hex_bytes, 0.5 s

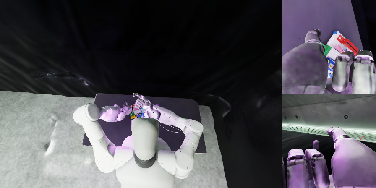R -14 836 491, -53 -80 -26, 70 -24 -67, 34, tips -41 -73 200, -37 -114 198, -18 -75 99, 1 -78 91, 19 -87 80. L -113 1150 560, -25 69 68, 94 0 35, 81, tips -55 52 200, -56 146 200, -17 75 101, 3 76 93, 21 82 84. Camera 1324, 2 85 53, 100 -2 0

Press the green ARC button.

C8375360C95EFFB65E9C9800800800800800800800800800800800800800800800800800800800800800207800800800800800800800800800800800800800800800
